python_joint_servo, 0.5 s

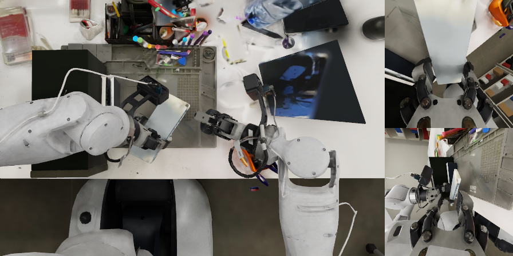R joints -101 -50 104 -107 15 10 69, 343 -229 175, 37 82 -44, -11 -43 -90, 34. L joints 27 -81 -10 -90 10 39 -66, 301 -112 115, -6 -35 -93, -53 -78 33, 71. Camera 288 -202 861, 4 -1 -100, 1 -100 1
right.servo_j([-1.761, -0.869, 1.808, -1.872, 0.269, 0.167, 1.204])
right.gripper.move(0.034)
left.servo_j([0.474, -1.419, -0.169, -1.563, 0.183, 0.674, -1.151])
left.gripper.move(0.071)

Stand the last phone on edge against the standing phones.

right.gripper.move(0.035)
left.servo_j([0.559, -1.442, -0.342, -1.500, 0.115, 0.861, -1.064])
left.gripper.move(0.053)
